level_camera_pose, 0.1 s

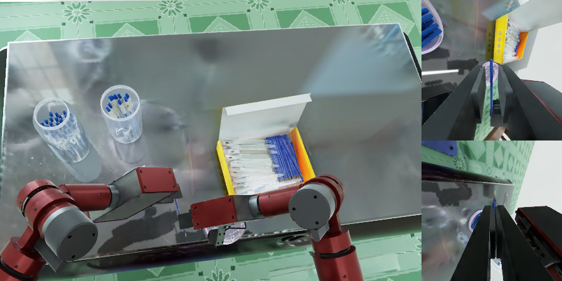R 35 750 129, -77 63 -7, -61 -77 -20, 1. L 0 752 181, 67 71 22, 67 -71 23, 14. Camera 883, 10 92 37, 99 -11 0
R509688282423563493439423480001 L500688295567571522567429523014

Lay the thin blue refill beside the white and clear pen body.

R509688282423563493439423480000 L501688295567571522567429523013
